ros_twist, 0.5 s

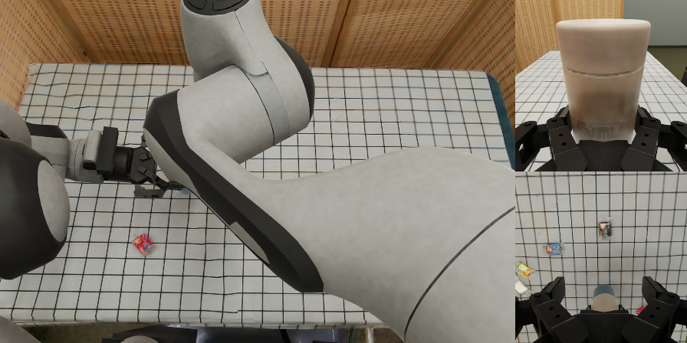R 432 68 283, -1 0 -100, -100 -7 1, 85. L 418 193 154, 8 -96 -26, -100 -9 0, 60. Camera 157 5 861, 36 3 -93, 9 -100 0

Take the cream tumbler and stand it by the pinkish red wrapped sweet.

right_twist: {linear: {x: 0.000, y: -0.153, z: 0.046}, angular: {x: 0.00, y: 0.00, z: 0.00}}
right_gripper: {position: 0.085}
left_twist: {linear: {x: -0.082, y: 0.234, z: -0.013}, angular: {x: 0.00, y: 0.00, z: 0.00}}
left_gripper: {position: 0.020}
